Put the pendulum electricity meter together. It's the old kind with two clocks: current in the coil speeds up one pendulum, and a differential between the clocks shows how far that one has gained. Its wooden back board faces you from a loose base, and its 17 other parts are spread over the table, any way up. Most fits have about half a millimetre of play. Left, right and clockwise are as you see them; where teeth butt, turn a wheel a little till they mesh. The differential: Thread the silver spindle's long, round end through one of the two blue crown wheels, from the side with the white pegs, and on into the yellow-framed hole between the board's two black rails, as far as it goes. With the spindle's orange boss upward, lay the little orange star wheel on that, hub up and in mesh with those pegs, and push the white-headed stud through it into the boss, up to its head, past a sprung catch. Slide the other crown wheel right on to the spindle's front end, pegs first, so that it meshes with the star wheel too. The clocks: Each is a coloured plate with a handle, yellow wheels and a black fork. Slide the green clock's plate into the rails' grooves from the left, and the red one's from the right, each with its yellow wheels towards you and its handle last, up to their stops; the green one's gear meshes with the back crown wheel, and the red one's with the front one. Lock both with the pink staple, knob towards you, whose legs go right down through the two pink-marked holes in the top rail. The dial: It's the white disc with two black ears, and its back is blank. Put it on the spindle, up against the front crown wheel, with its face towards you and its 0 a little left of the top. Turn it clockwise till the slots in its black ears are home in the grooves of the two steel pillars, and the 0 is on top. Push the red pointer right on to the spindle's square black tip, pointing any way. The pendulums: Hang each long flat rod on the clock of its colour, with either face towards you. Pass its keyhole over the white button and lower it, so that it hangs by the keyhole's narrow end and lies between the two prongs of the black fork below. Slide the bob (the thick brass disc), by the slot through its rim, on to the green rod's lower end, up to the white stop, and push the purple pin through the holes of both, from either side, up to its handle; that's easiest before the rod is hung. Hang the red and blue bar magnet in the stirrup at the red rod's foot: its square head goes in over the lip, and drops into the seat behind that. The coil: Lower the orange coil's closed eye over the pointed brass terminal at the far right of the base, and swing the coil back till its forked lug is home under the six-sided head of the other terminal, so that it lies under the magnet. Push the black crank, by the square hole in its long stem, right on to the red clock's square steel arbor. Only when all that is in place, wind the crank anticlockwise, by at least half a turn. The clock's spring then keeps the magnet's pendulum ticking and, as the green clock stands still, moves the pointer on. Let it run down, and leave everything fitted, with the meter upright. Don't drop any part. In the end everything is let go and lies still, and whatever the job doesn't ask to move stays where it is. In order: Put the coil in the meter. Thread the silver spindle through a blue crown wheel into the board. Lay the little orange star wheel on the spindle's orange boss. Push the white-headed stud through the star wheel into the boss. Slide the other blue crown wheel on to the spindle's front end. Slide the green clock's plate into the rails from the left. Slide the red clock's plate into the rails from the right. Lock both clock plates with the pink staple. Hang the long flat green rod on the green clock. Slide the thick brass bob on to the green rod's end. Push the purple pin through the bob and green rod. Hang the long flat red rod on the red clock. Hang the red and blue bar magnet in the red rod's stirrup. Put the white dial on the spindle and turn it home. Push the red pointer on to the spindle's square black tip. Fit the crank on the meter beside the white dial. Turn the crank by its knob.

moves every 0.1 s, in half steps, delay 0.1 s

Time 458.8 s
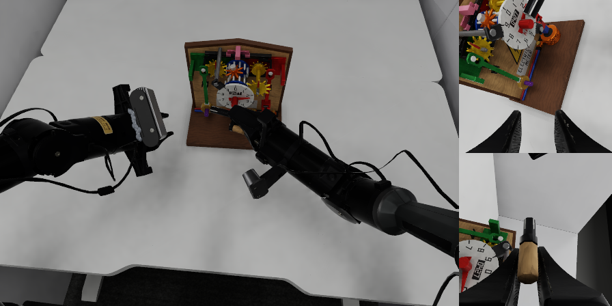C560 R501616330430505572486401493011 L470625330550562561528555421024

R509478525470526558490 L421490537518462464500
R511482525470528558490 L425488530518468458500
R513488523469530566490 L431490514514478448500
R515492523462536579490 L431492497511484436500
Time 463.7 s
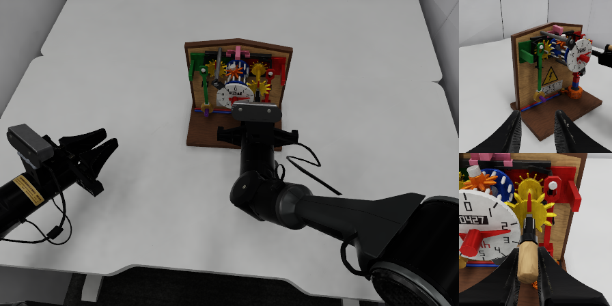C560 R514635346508532595600499492011 L448625323564517575576500435024

R502502514
R501502510
R501502508
R501502508
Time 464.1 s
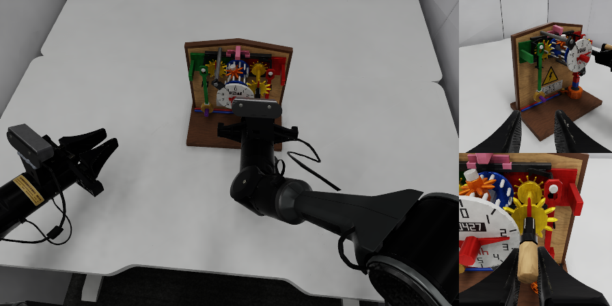C560 R514635348508531595600500492011 L448625323564517575576500435024

R501502506
R501502506
R501502506
R501502506
R501502506
R501502506
R501502506
R501502506
R501502506
R501502506
R501502506
R501502506
R501502506
R501502506
R503502506
R503502506
R503502506
R503502506
R501502506
R501502506
R503502506
R503502506
R501502506
R503502506
R503502506
R501502506
R501502506
R503502506
R502500504
R504500502498498498490
R504500504
R506500503498496498490
R502502504
R500504502502498498490
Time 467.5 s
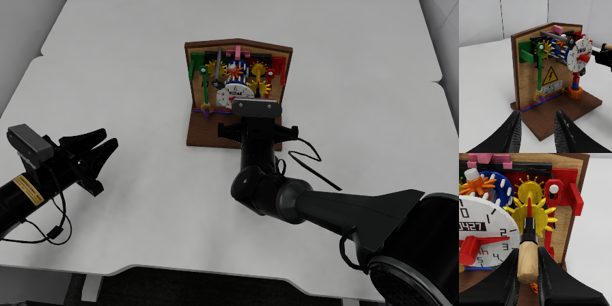C560 R514635348507532594600499493011 L448625323564517575576500435024

R498504502504500498490
R498506504504502498490
R496504502
R496502502498504498490
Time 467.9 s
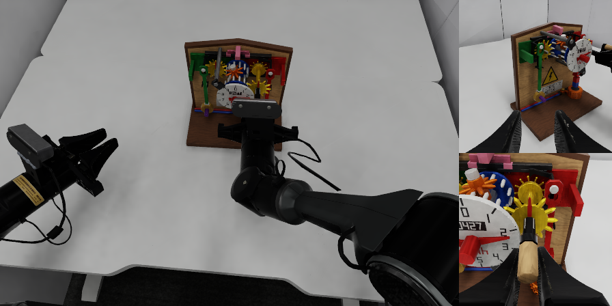C560 R514635348508531595600498492011 L448625323564517575576500435024

R494502503
R494500503496504500490
R498500504496502500490
R502498504496498500490
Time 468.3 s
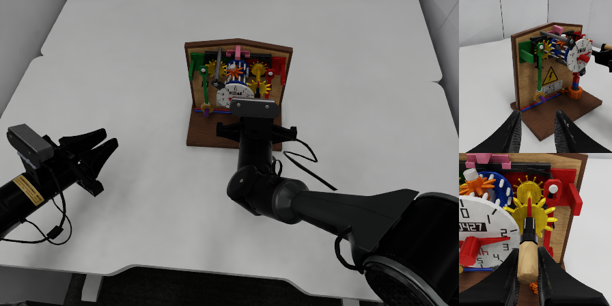C560 R514635348510532594599498490011 L448625323564517575576500435024

R502498504496496498490
R502498504494496501490
R502498504496496500490
R502498504
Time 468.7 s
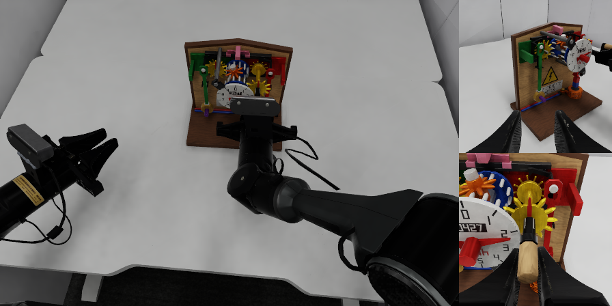C560 R514635348509533594600498491011 L448625323564517575576500435024

R502500504
R502500504
R502500504
R502500504
R502500504
R502500504
R502500504
R502500504
R502500504
R502500504
R502500504
R502502504
R502504504502500500490
R503504506
R503504508504498498490
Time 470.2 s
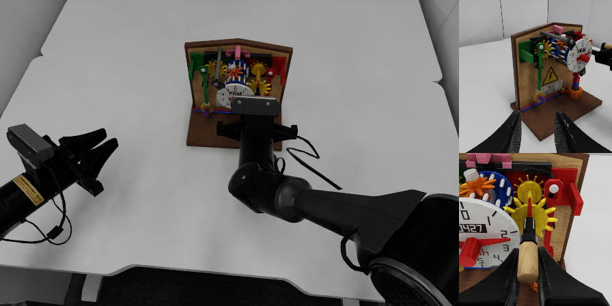C560 R514635348509534594600499491011 L448625323564517575576500435024

R505504508
R505504508
R505504508
R505504508
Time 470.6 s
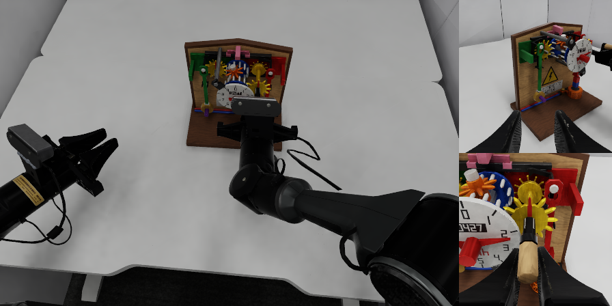C560 R514635348508533594600499492011 L448625323564517575576500435024

R503504508
R503502508
R505502508
R503502508
R503504508
R505502508
R505502508
R503504508
R503502508
R504502504500498498490
R504500502498496498490
R504500504498496496490
R506500503498494496490
R502502504
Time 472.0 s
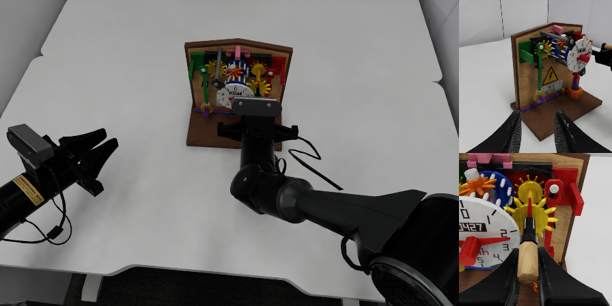C560 R514635348508533594600499492011 L448625323564517575576500435024

R500504504502498496490
R498506504504500498490
R498506504504502498490
R496504504
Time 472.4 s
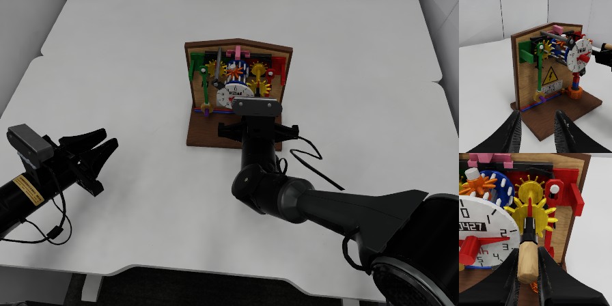C560 R514635348507533594600498493011 L448625323564517575576500435024

R494502505500502498490
R494500505496504498490
R494500503496504498490
R498500504
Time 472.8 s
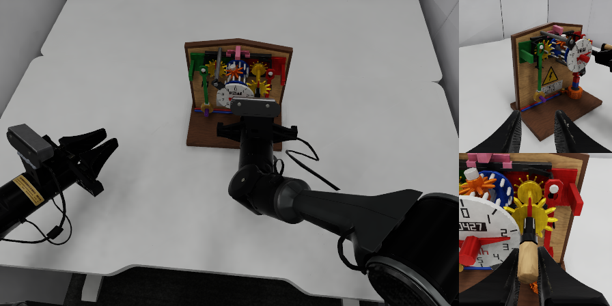C560 R514635348509533594600498491011 L448625323564517575576500435024

R502498504496498498490
R502498504496496498490
R502498504494496501490
R502498504
